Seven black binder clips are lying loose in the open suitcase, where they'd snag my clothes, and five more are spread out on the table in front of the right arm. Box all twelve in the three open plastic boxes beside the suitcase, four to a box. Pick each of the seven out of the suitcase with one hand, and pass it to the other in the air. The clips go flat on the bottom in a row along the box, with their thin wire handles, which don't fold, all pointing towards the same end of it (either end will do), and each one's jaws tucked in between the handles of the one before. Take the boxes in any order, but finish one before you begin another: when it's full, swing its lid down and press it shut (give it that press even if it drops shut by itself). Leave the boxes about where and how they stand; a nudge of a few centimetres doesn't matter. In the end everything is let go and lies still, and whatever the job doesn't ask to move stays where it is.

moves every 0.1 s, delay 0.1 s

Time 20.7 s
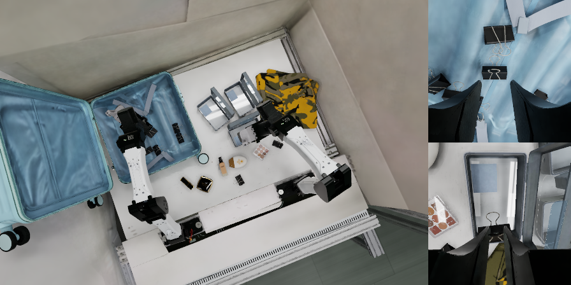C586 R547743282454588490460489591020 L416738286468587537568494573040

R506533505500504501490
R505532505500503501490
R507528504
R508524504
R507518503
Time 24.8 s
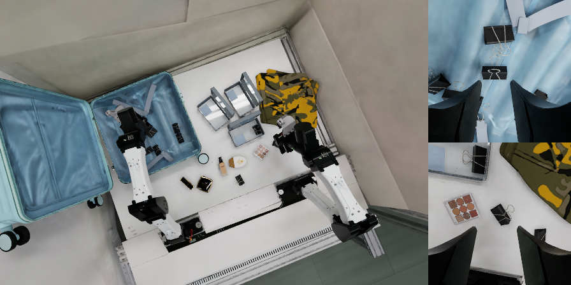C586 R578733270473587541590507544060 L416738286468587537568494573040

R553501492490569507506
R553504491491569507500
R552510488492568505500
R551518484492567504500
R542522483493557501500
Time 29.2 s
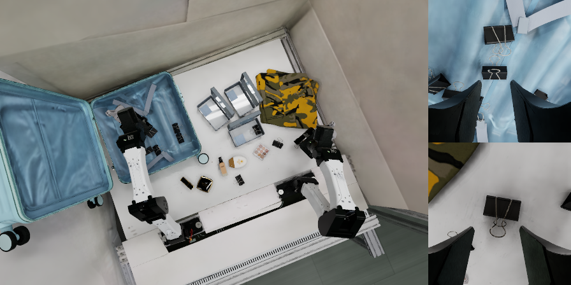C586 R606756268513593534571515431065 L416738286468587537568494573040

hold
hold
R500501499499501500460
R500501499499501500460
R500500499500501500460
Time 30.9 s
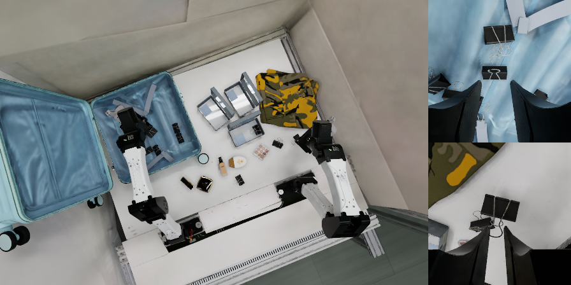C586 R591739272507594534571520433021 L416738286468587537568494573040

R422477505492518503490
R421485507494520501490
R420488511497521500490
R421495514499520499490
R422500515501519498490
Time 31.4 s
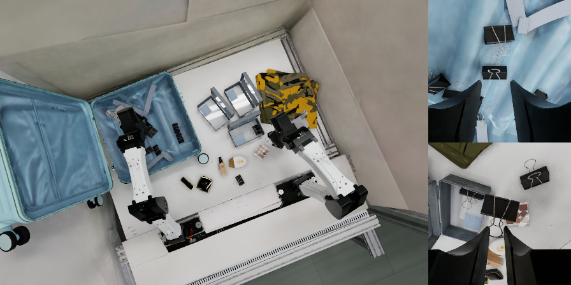C586 R557735276506597524563515424021 L416738286468587537568494573040

R438503512502516498490
R453504510503512498490
R477500506503509498490
R492495505503507498490
R500493503502504497490
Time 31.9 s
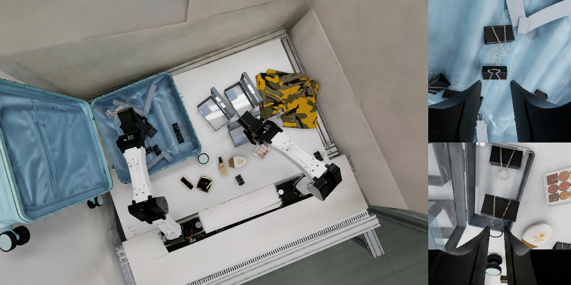C586 R538738280508597524553516417021 L416738286468587537568494573040

R502493502502502497490
R501494502502501497490
R501495501502501497490
R501496501
R501498500
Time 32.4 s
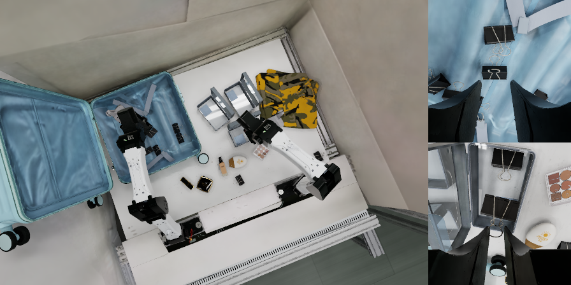C586 R538737281510596525551517416021 L416738286468587537568494573040

hold
hold
hold
hold
hold
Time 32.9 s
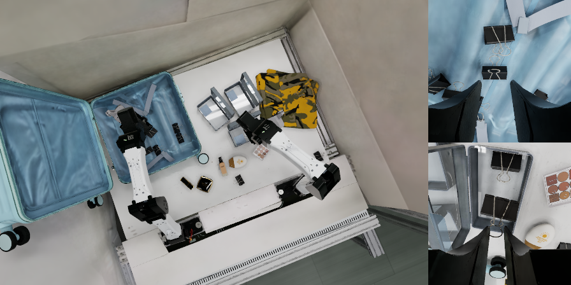C586 R538737280511596525552516416021 L416738286468587537568494573040

R498502501500498500490 L500505500501500500513
R498505501499497500490 L500510499501500500513
R498513502499495500490 L499519499501500500523
R499520503499493500490 L498521502504500501514
R501528504499493499490 L497517506506500502510
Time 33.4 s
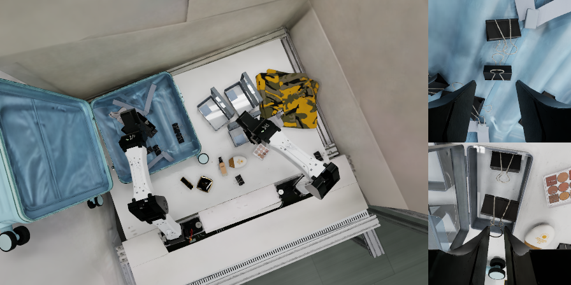C586 R538738281511596525553516417021 L417746284470589534568496573065

R505536502499494498490 L496514509507500502500
R506538502499496497490 L495503513508500502500
R508535504501497496490 L494499515508500502500
R508528506503498496490 L495497512507500502500
R509524507504498495490 L497498508505500501500
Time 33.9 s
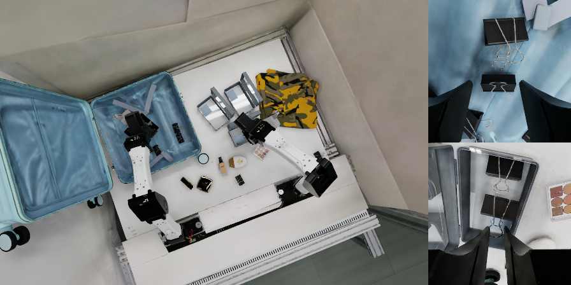C586 R539749281514596525557513419021 L416753285469588537568494573065

R510520506503498494490 L497498504503500501500
R509517505503498494490 L498496504
R509513502502498495490 L498495504
R508510500501498496490 L498495503
R508508499500499497490 L498496503
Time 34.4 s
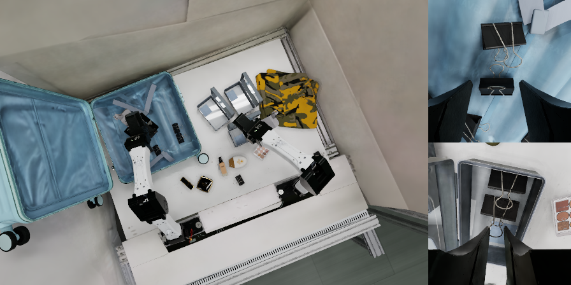C586 R540752283518594529557514419021 L416754286468587538568493573065

R507508498 L498496502
R506508498 L499497501
R506508498 L499497500
R505507498 L499497500
R503504499 L499498499
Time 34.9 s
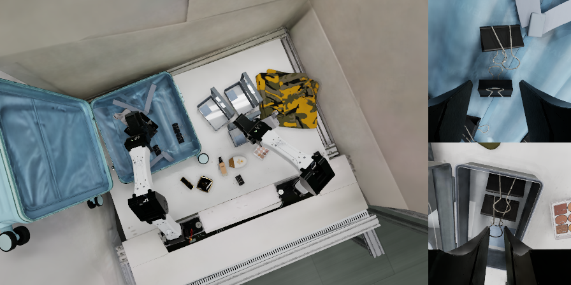C586 R541754283520594529558513419021 L416753287468587539568493573065

R502502500 L499498499
L499498499
L500497500
L501497500
L501497500
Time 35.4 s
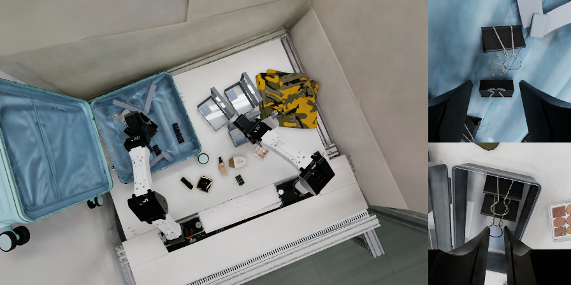C586 R542754282520594529559512420021 L416753286468587538568493573065

L501497500
L501497500
R500500499500500500515 L501498500500500500460
R499499500500500500516 L501498500500500500460
R499499500500500500514 L501498500500500500460
L501498500500500500479
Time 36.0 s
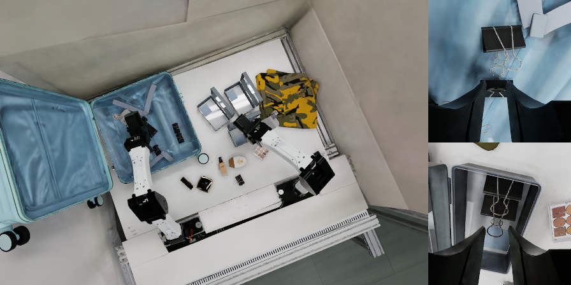C586 R542754282520594529559512420035 L416753286468587538568493573024

R498494500501500502500 L501498500500500500484
R498489500502500503500 L500498500500500500488
R496477499505499506500 L500497500500500500488
R495465499508499509500 L500496500500500500488
R495453497511497514500 L501487500
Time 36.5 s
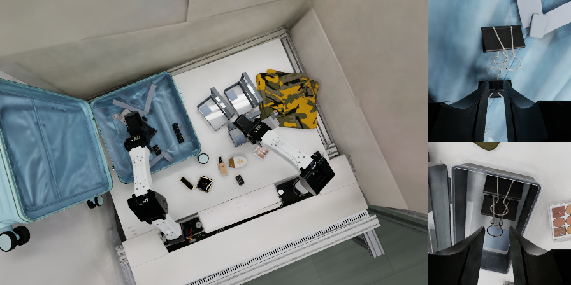C586 R542753282519594530558514420035 L416753286468587539568493573020

R494446495513495518500 L501479500
R494448491513489523500 L509463497506504499490
R492453488512484526500 L517449496512507498490
R489458486513476530500 L537440488524516495490
R486457488515469533500 L553439485533523492490
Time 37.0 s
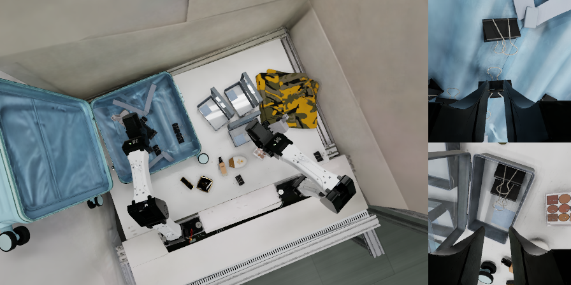C586 R544737277495590544561537430035 L420742282472585545571487569020

R484454490520462534510 L566445485541532491490
R480448490525456535510 L573446493546539491490
R477444487532450534515 L578448499549545492490
R475441485538447533509 L581449499549549493490
R475439482544445529514 L585448495549553495490
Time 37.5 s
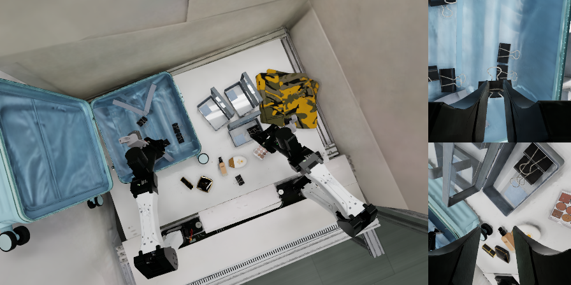C586 R546726271448570549564570469052 L443725268505556582586455525020

R476436480549445527509 L588447490549555497490
R477435477554445524514 L593447483547557499490
R480435474557447522509 L596448477546558501490
R481435469560448519512 L597453470543557504490
R482435466563450518507 L597458464541556505490
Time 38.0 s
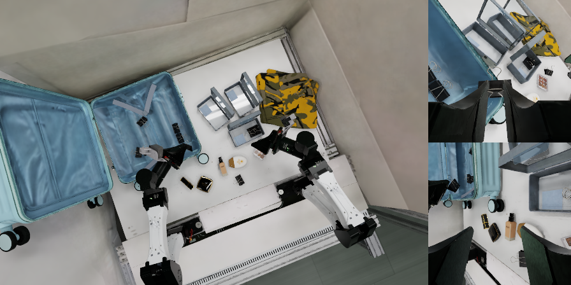C586 R542713265412533534545581538069 L473711261559512580575456451020

R479439463564452517505 L593470461537551506490
R477445461565454517500 L588482461532546506490
R469459464563456516500 L566499470522534505490
R462472467561457515500 L547509479514524504490
R465483477550465513500 L523512491508513503490
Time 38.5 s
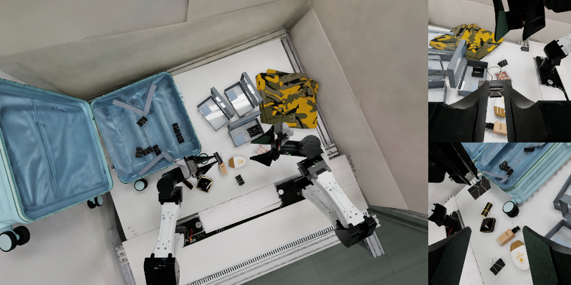C586 R533703256400509499502542591074 L503701248592494539538487408020

R473484486542473513500 L511513498504507502490
R485477492531482513500 L506514502501503501490
R492472494524488512500 L504514503
R496472493517491510500 L504515503497502501490
R498474493513492508500 L504516503496502501490
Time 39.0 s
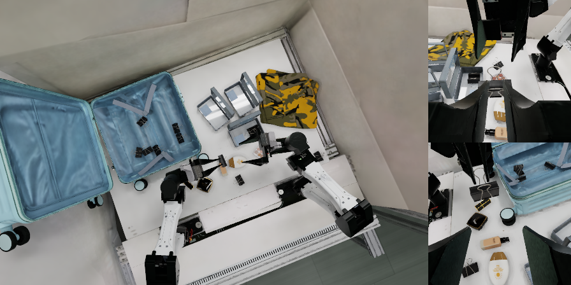C586 R527706255402506483484517597074 L504700247593492535534494406020

R498476493511493507500 L504515503496502500490
R498477493510493506500 L503511502497501500490
R499480494508494505500 L501505500
R500487495505496503500
R501495496502498501500 L500497499
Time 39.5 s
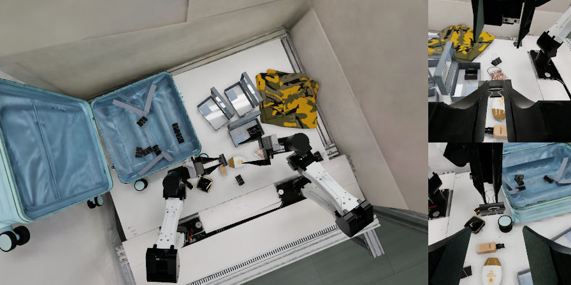C586 R526700254403502477478507597074 L505705248594494534533490406020

R501499498 L500497499
L500497499
L500497499
L500498499
L500497499
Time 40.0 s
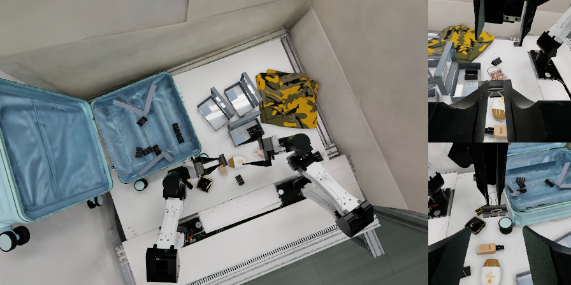C586 R526699253403502476476505597074 L505704248594494534533490406020

R500502501 L500498499
R500502501 L500498499
R500502501 L500498499
R500502501
hold
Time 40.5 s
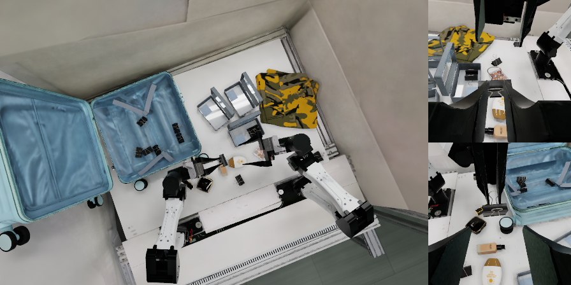C586 R527700253403502476477507597074 L505704248594494534533491406020

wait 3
R495502500500499500500
R490503498499498500500
R480507496498496501500
R471510496497494501500
R468511497498496501500
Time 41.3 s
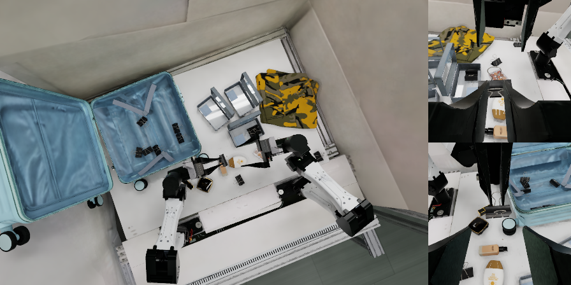C586 R523702250404502472472508596074 L505704247594494533533491406020

R469508498498498501500
R475503498
R478501500
R485501502
R489500504
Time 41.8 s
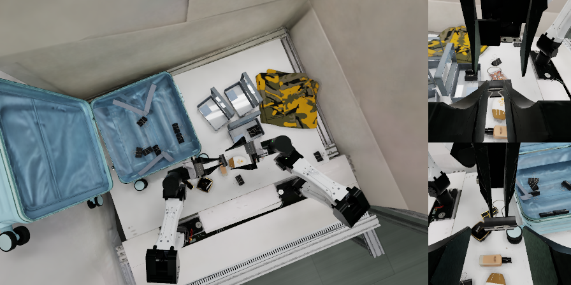C586 R514705247405502468469509594074 L505704247594494533533491406020

R494499505
R495499505
R496499504
R497500503
R497500503
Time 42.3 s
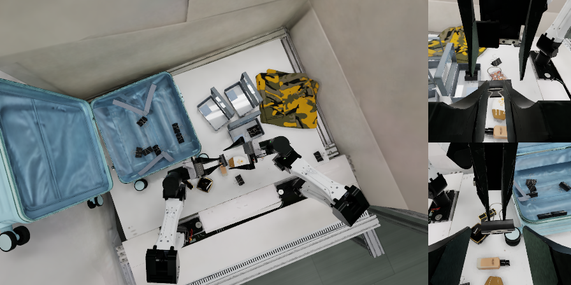C586 R513705248405502470470509595074 L505704247594494533533491406020

R497500503
R497500502
R498499502
hold
hold
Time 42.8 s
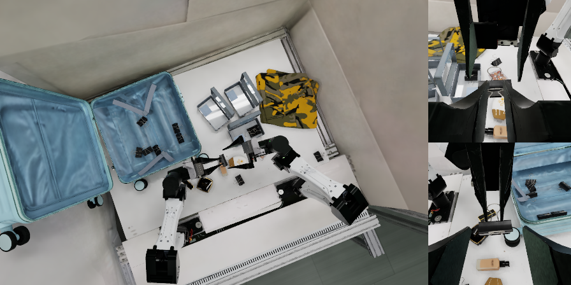C586 R512705249405501470470509595074 L505704247594494533533491406020

hold
hold
hold
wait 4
R500501500500499500460
R500501499500499500460
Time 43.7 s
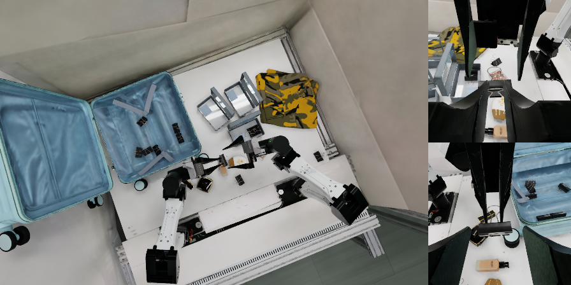C586 R512705249405501470470509595064 L505704247594494533533491406020

R500501499500499500460
R501499499501500500472
R501499499501500500476
R501499499501500500488
R501499499500499500488
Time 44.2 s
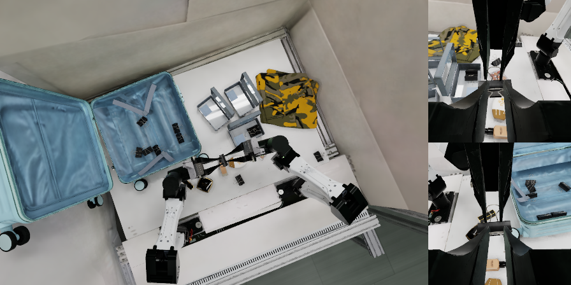C586 R512705249405501470470510595020 L505704247594494534533491406020

R501499499500499500488
hold
hold
L499500500500500500521
L499500500500500500521
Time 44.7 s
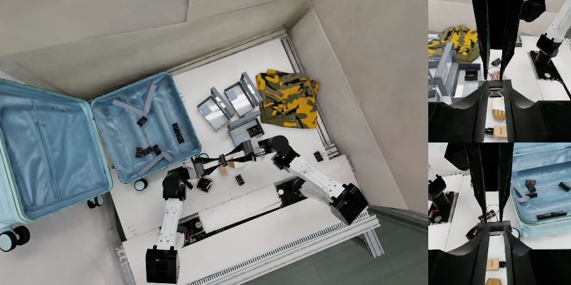C586 R512705249405501470470510595020 L505704247594494534533491406020

R503498501 L495499499500500500519
R506497502 L492498498
R514500509503504498490 L475494500497495499500
R523502517506508495490 L460491501495491498500
R529514529513513486490 L438493514487478496500
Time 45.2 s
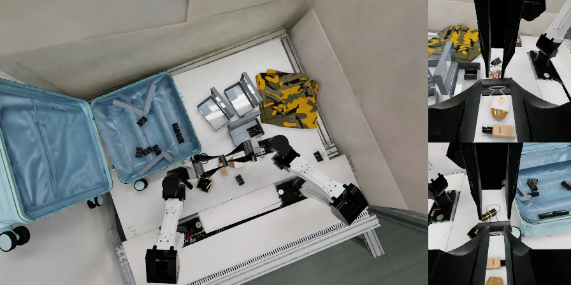C586 R514705250404503471472510595020 L501703248593494537536488408039

R531528536518517478490 L428498523481468494500
R527547539522515466490 L425510533473458493500
R527566540523513456490 L424521540468452493500
R529578538523505446490 L425530544466447496500
R531585536522498440490 L423532547466445500500
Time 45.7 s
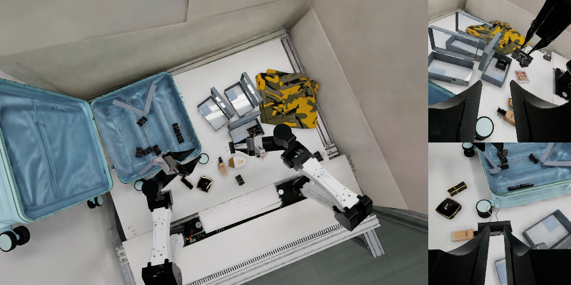C586 R521711265407536493488489599020 L477706258565505576571463441039

R535587529518489438490 L421530547467444506500
R538582522514482439490 L419530545468443511500
R537564515509482451490 L417538543466443516500
R533547509506484463490 L420545539464445519500
R527529500503489477490 L420547536464447523500
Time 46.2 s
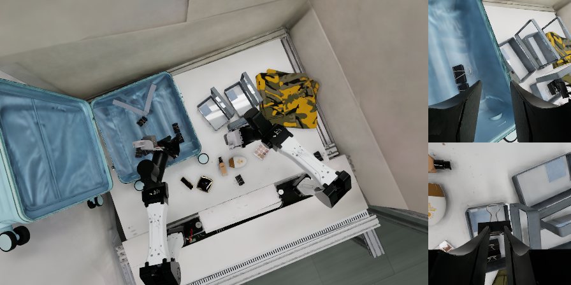C586 R528734277446584494467486593020 L452716276505542591592462513039

R519515497501493487490 L418544532465448526500
R511509496500496493490 L416544528467450529500
R507507497499497495490 L417543524468453531500
R505507497499498496490 L429536515473462528500
R504507497499498496490 L442529507477470524500
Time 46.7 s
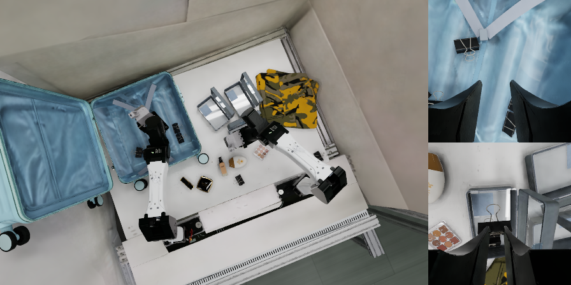C586 R532736277455589493460487591020 L426735295446564554574506567039

R503507497499499497490 L463513495485481516500
R502506498 L477497493493488510500
R501504498 L486489492498493506500
R501502499 L490486497501496504500
R501502499 L492486501502497503500
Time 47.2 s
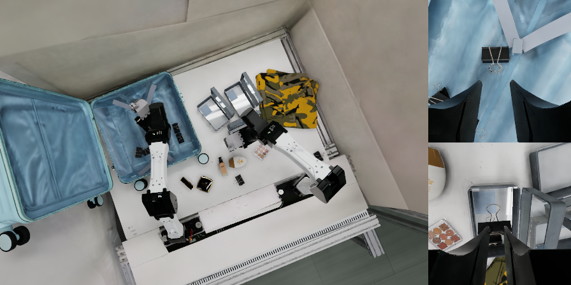C586 R533737277457590492459488590020 L419742293432563536562525574039

R500501499 L493486502503497503500
R500501499 L494487503503498502500
L495491502
L497496501
L498498500
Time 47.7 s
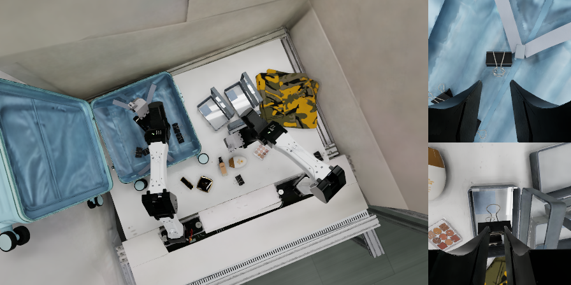C586 R533737277457590492459488590020 L418739294429561536561525575039

hold
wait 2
R501506499 L498503501500500500513
R501511499 L496508502501500499513
R502521499 L492518503501500499523
R503530501 L487528504501500499514
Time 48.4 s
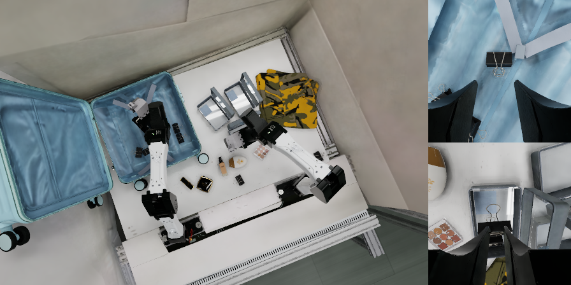C586 R533739276458590491459490591020 L418738294429561536560525576055

R503533504 L485536504500500499510
R503532507502500500490 L486544502
R501527509504500500490 L491545502497502498500
R502523511505500499490 L495543502497503498500
R504518511506500498490 L498535502497504498500
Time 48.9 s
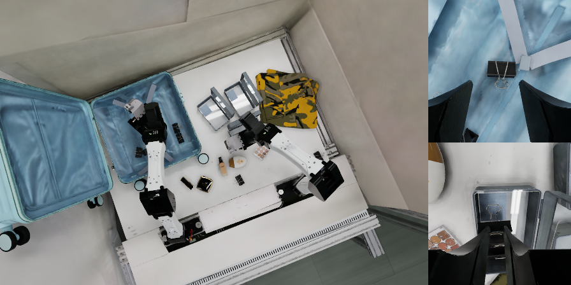C586 R535751275461591490458492590020 L412744295428559536558523578065

R505516511506500496490 L500528502497504498500
R505511510505500496490 L500524501497503498500
R504509508505500497490 L501524500496503498500
R503506506504500498490 L501525499496503498500
R502503505503500499490 L501525499496503498500
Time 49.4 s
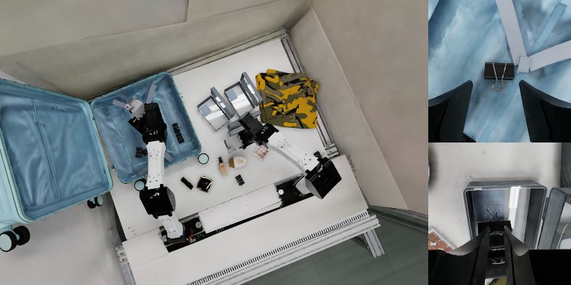C586 R537755277465593493458491590020 L412746296428559537559522578065

R501502504 L501523498496502498500
R501502503 L500516498497502498500
R501502503 L500507499
R501501502
R501502501 L500495501
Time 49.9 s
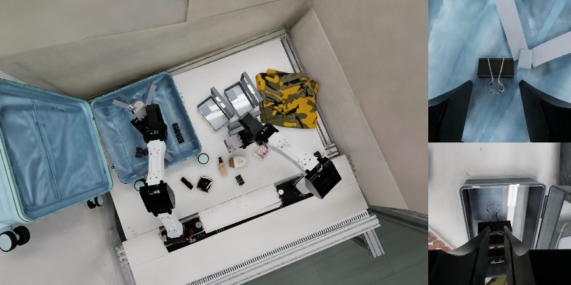C586 R537755278465594495458489590020 L412753295431562537561524575065

L501494501
L500494500
L500494500
L500495500
L500495500
L500495500
L500495500
L500495500
R500500500500500500516 L500495500501499501460
R500500500500500500516 L500495500501499501460
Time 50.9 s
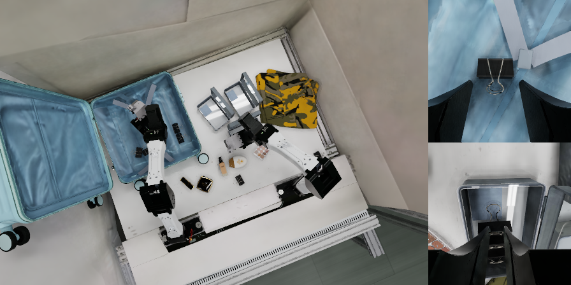C586 R537755278465594495458489590020 L412753295431562537561524575056

R500500500500500500514 L500495500501499501460
R498497500 L500495500500500501480
R497492500501500501500 L500495500500500501484
R497487499502500502500 L500495500500499501489
R496474499505500505500 L499494500501499501489
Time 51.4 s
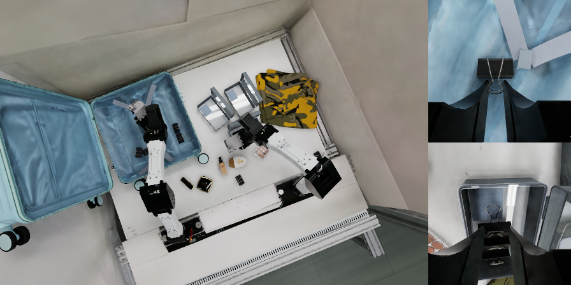C586 R537756278465594495457489590035 L412753295431562537561524575019

R494462499507499508500 L499493500501499501489
R492450497509500512500 L499484500
R492444495510500514500 L500477500
R490445491508501517500 L507462499504501493490
R488448489507501521500 L513448499509501487490
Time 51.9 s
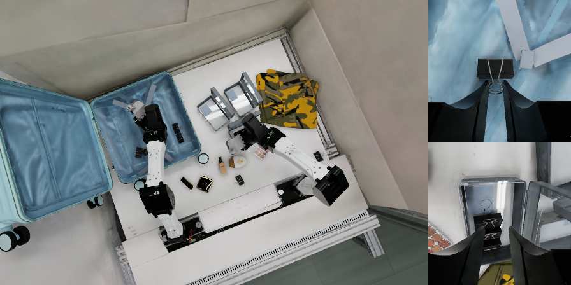C586 R536743278456590504458475587035 L412749294430562536561524576019

R483448489506501526510 L531436497518503473490
R477445490506500532510 L547430496525504461490
R464436494508498541518 L560437494527504450490
R455428498510496549512 L568451491525505442490
R446424501511492554520 L577471488519507437490
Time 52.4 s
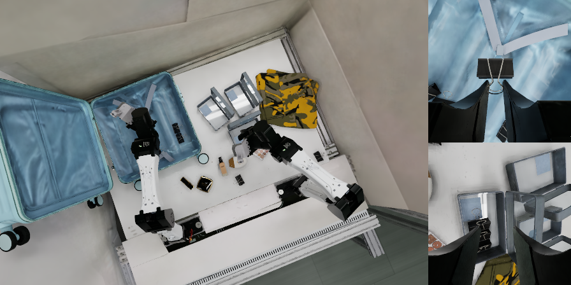C586 R530730275430571512469455584054 L424717293455567560564477574019

R440419505513489557512 L584485487513509433490
R436420509514485556516 L590487487508511431490
R436422510516483554509 L595479488506512430490
R433432511517481549506 L591475488504512435490
R433441508517480545500 L586472487502511441490
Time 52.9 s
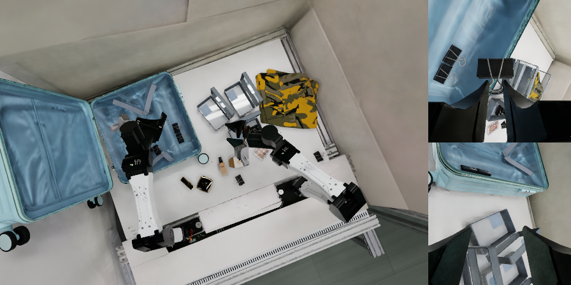C586 R508715279403522507490433574074 L450707287511569572533430563019

R438448504517481538500 L565478492501509456490
R444447500517483534500 L546483498501508469490
R463441497515488527500 L532489502502507481490
R480444495512492521500 L522495503502506488490
R493455494508495514500 L517499503501506492490
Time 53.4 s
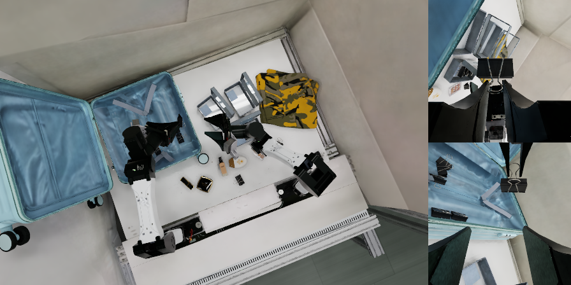C586 R489711282400494493500424565074 L462701284534561572509422562019

R496465495505497510500 L515500502501506493490
R496473496503497507500 L515499502501506494490
R496477497502498506500 L514500502501506495490
R496478498501498505500 L512501502501505496490
R497481498501498504500 L509503502500504497490
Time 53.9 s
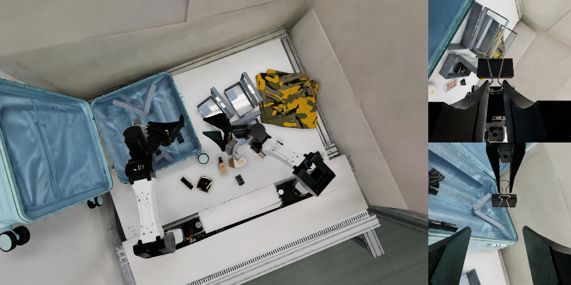C586 R489705281401488490503421562074 L464700284539558571508421561019

R498488499 L504504502500502498490
R500495499 L501507502
L499508502
L498509502
L498508501
